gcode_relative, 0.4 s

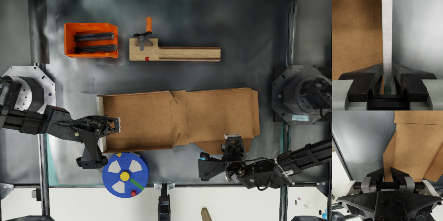R -186 -215 28, 17 0 -98, 98 7 17, 19. L -94 214 28, 0 0 -100, -6 100 -1, 8. Camera -22 5 864, -3 -1 -100, 0 -100 1

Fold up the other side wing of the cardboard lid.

T1 G91 G1 X12.1 Y0.5 Z8.1 A-0.9 B11.3 C-0.2 S5.7
T2 G91 G1 X0.0 Y0.0 Z0.0 A0.0 B0.0 C0.0 S0.0
